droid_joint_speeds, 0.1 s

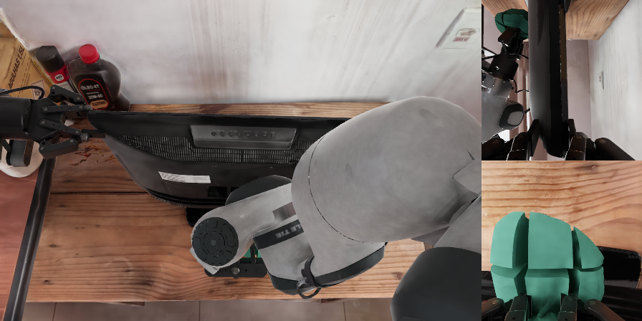R joints 15 16 21 -149 -82 157 -66, 335 -36 131, 32 -14 -94, 4 99 -13, 30. L joints 6 15 22 -129 -65 80 -30, 453 234 379, 2 -98 -21, 100 2 3, 37. Camera 120 -20 975, 40 0 -92, -1 -100 0

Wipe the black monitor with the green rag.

[0.21, 0.28, 0.19, 0.43, 0.37, -0.15, -0.06, 1.00, 0.00, 0.00, 0.00, 0.00, 0.00, 0.00, 0.00, 0.99]
